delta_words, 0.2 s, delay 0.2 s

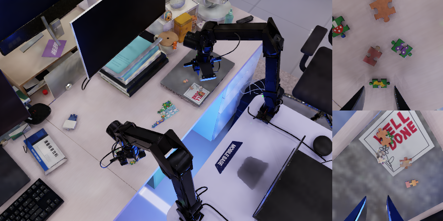R 158 1125 939, 0 100 0, -97 0 -22, 22. L -135 1195 537, -1 100 3, 91 0 42, 34. Camera 1219, 0 84 55, 100 0 0

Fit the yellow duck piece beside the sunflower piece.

R right 0 tipaway 0 open 1 L left 1 down 7 near 1 tipaway 0 open 1
